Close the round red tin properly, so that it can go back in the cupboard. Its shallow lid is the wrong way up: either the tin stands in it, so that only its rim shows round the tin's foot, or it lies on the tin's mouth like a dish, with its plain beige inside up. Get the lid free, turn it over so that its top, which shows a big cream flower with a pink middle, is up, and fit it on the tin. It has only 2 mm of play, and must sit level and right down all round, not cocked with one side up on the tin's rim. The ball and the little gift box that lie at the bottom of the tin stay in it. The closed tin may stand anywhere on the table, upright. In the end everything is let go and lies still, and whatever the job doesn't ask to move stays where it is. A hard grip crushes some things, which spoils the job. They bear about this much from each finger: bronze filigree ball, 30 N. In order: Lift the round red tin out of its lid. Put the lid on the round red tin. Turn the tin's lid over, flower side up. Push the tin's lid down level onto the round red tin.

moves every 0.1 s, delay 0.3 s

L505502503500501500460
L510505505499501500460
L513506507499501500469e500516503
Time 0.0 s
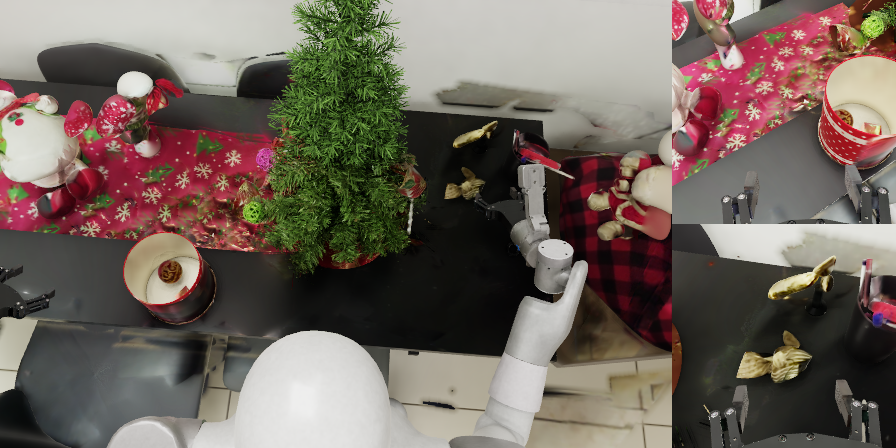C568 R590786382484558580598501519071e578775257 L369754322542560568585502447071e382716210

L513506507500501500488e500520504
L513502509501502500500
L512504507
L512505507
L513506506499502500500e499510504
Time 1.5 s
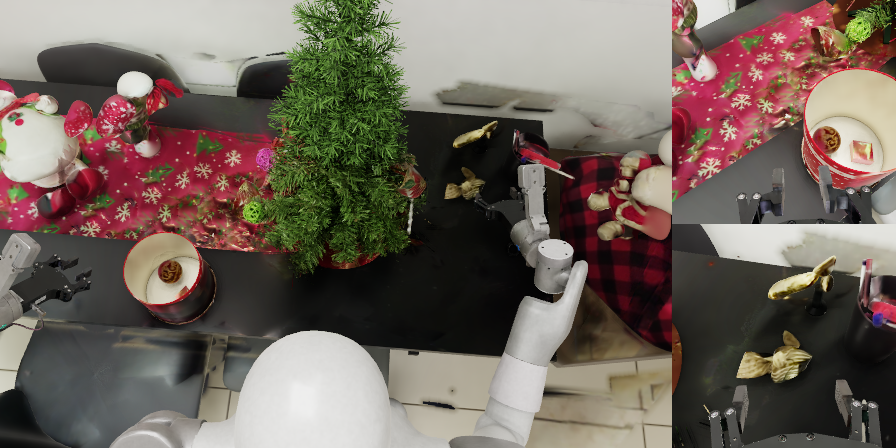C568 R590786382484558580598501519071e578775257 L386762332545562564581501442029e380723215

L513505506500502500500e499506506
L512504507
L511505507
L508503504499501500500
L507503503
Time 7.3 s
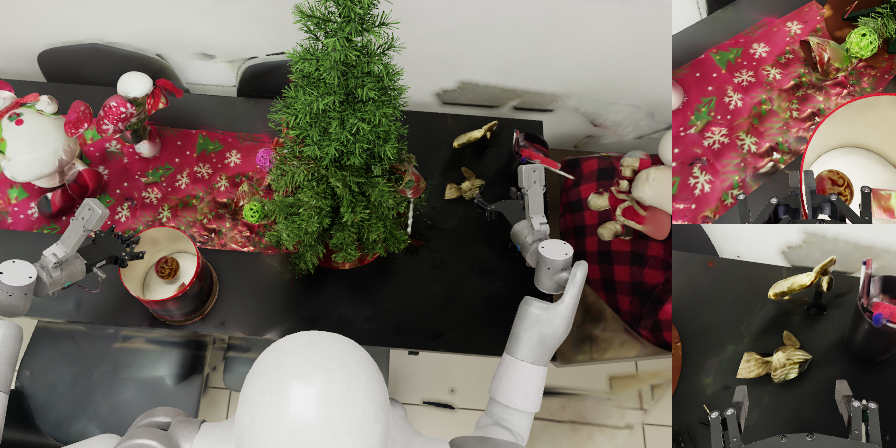C568 R590786382484558580598501519071e578775257 L404776351549565559577500437003e373721234

L488500501500499500497
L484500502500497500497
L485500502
L484500501500498500497
L484500502500497501497
L485500502
L484501501500497500497
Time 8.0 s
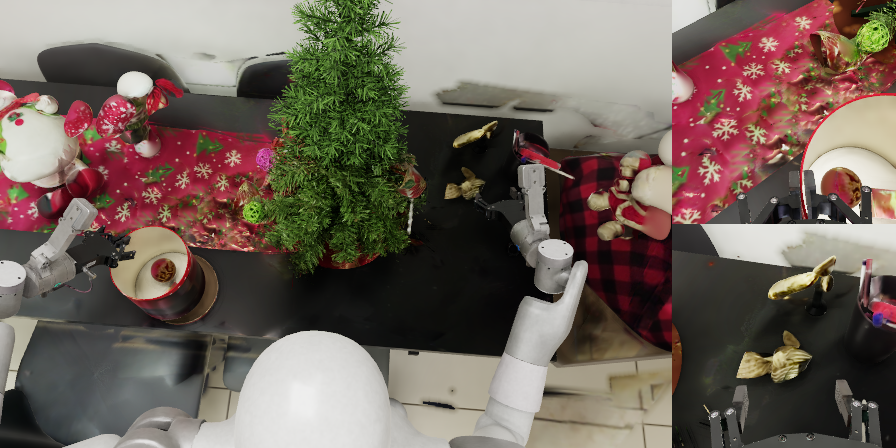C568 R590786382484558580598501519071e578775257 L397777352547565560579499439003e373721234

L484501502
L485500502501498500497
L485500502500498500497
L485500501500498500497
L484500502500497500497
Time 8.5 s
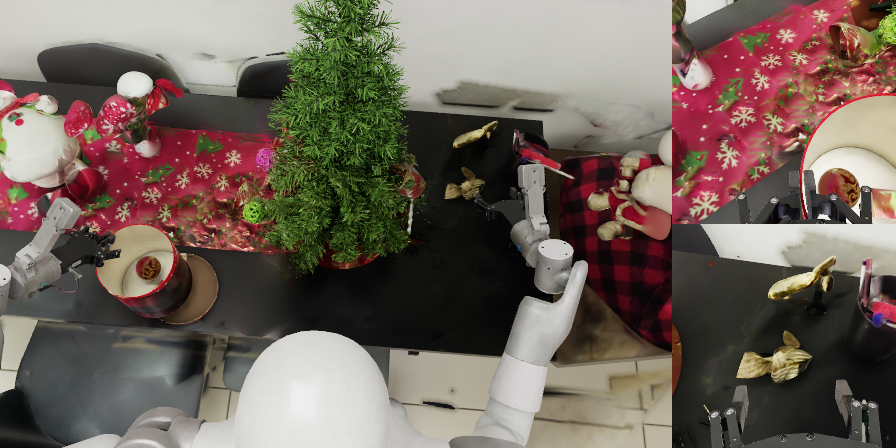C568 R590786382484558580598501519071e578775257 L390777352545565562581500442003e373721234

L485499502
L486499502501498500497
L485499503501498500497
L484500502500497500497
L485500502
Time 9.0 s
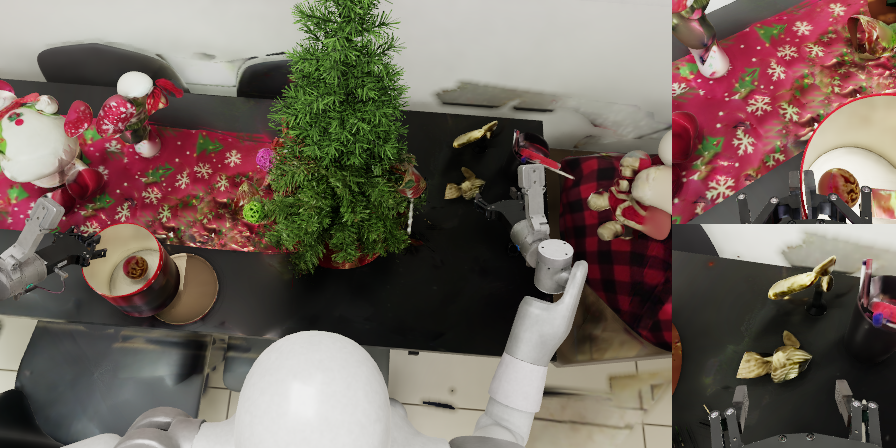C568 R590786382484558580598501519071e578775257 L383777352542565563583499445003e373721235

L486499502500498500497
L485500503500498500497
L486500502500498500497
L486500502500498500497
L485500502501498500497
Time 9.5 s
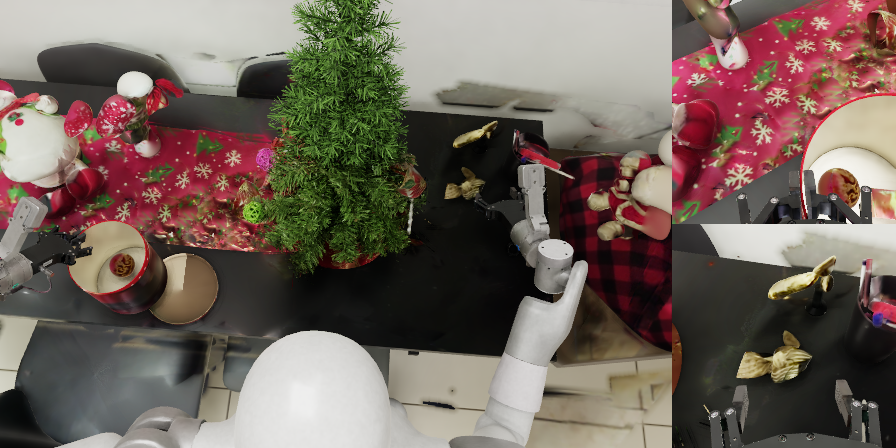C568 R590786382484558580598501519071e578775257 L375777353540565565586500448003e372720236

L485500502500497500497
L485500502
L486499502500498500497
L485500502
L485500502500498500497
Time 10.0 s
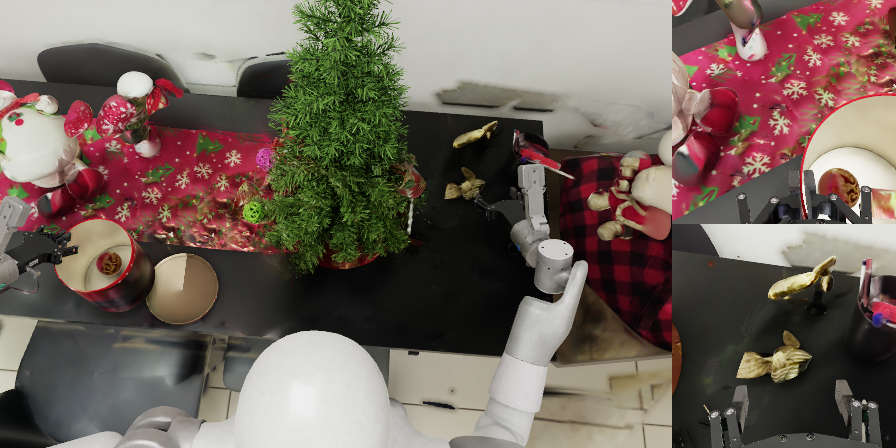C568 R590786382484558580598501519071e578775257 L367778353537565567588500452003e372719237

L485501502500497500497
L486501502
L486502502500498500497
L485502502500498500497
L485502502500497500497
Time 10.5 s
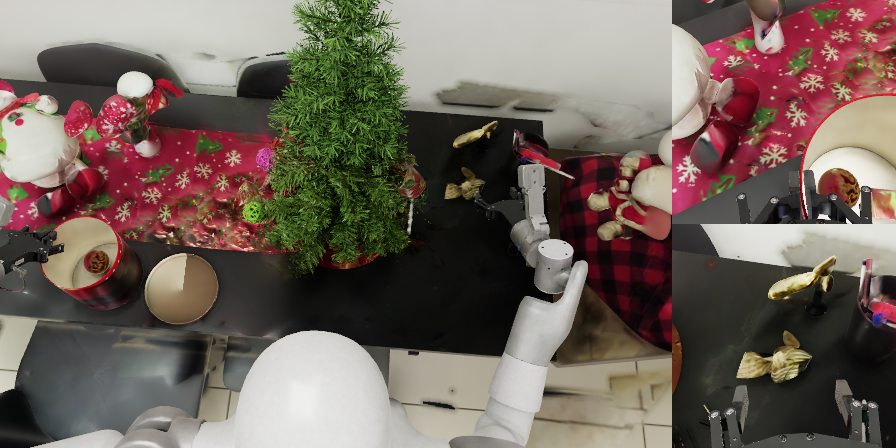C568 R590786382484558580598501519071e578775257 L360778354534565568589499455003e371718240

L491501501
L496506501
L497511501
L497510501
L498507501
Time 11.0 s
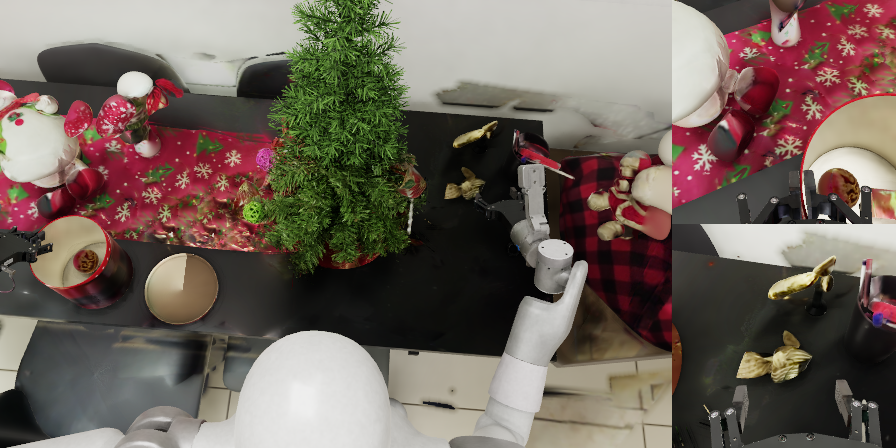C568 R590786382484558580598501519071e578775257 L354779354532565569591499458003e371717242

L499507501
L499506500
L500504500
L500501501501500500525
L500500501500500500525
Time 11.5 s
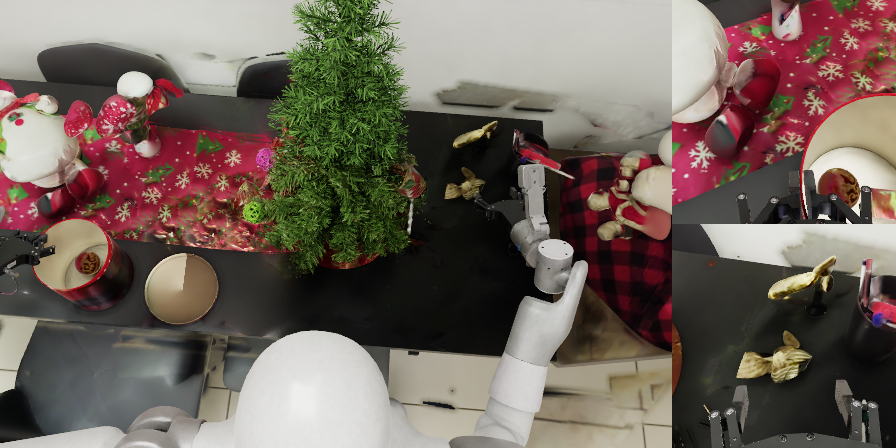C568 R590786382484558580598501519071e578775257 L353784354532565569591499458003e371716244

L499501500500500501520
L499501500500500501505
hold
hold
hold
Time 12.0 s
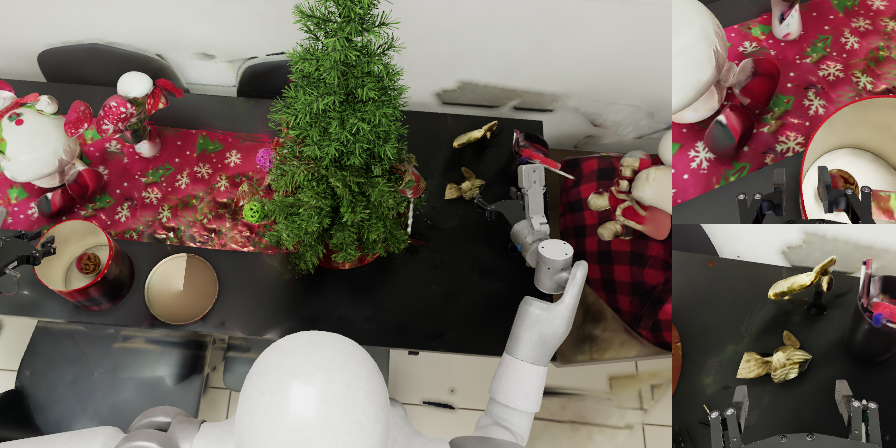C568 R590786382484558580598501519071e578775257 L353784355532564569591500458027e371716244

L499495500
L500489500
L501485500
L501484500
L500484500
L500485500
L500487500
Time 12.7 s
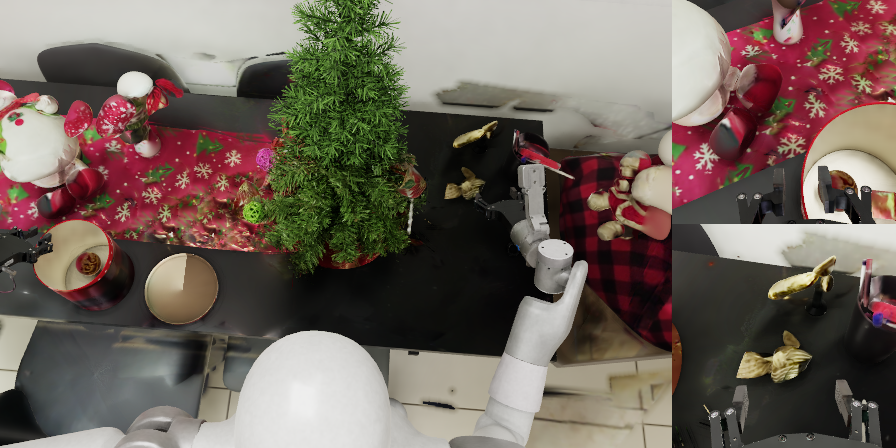C568 R590786382484558580598501519071e578775257 L353780355532565569591500458027e371717243

L501493500
hold
hold
hold
hold
